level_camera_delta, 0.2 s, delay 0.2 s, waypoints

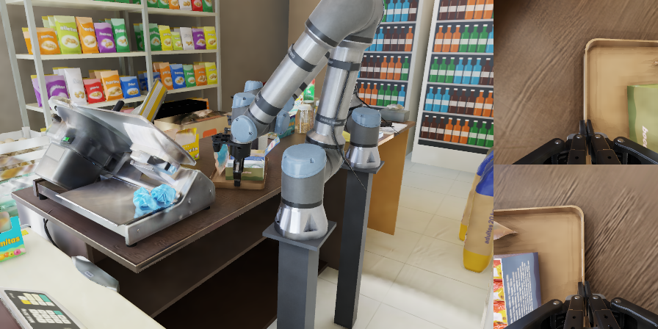R -7 483 1545, -12 98 -13, 10 15 98, 4. L -35 483 1229, -9 99 15, 9 -14 99, 4. Camera 508, 0 32 95, 100 0 0

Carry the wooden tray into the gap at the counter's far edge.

R500496500501500500496 L499496501500500501496
